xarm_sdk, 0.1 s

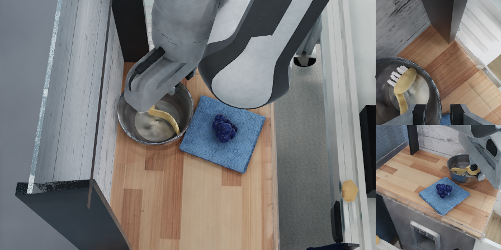R 416 -87 62, 6 9 -99, -64 -76 -11, 23. Camera 387 279 798, 2 -37 -93, -100 -5 0
arm.set_servo_cartesian([416.0, -86.7, 62.4, -173.9, 0.4, -40.0])
arm.set_gripper_position(256)

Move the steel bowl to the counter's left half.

arm.set_servo_cartesian([416.4, -85.6, 53.4, -174.0, -0.2, -40.0])
arm.set_gripper_position(271)
